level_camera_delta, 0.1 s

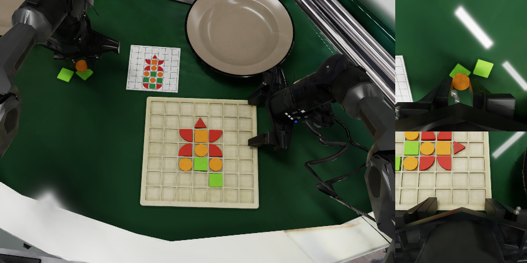R 157 844 356, -50 86 1, 2 0 100, 76. L -189 829 470, 0 100 4, -100 -1 6, 23. Camera 865, 5 93 36, 100 -5 0

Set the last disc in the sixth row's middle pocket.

R500517493496499499499 L525488494503516499488
